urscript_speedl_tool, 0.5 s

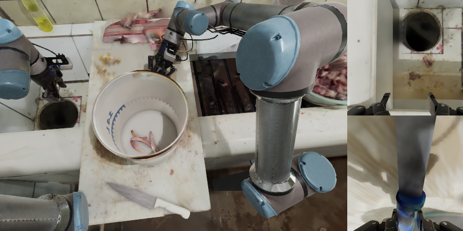R -47 705 459, -38 67 -64, 86 0 -51, 30. L -415 672 364, 0 100 0, -10 0 100, 61. Camera 758, 5 92 38, 100 -5 0

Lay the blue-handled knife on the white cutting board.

speedl(in_tool([0.014, -0.001, 0.014, 0.00, 0.00, 0.00]), a=5) # right
rq_move(79) # right
speedl(in_tool([0.000, 0.000, 0.000, 0.00, 0.00, 0.00]), a=5) # left
rq_move(80) # left
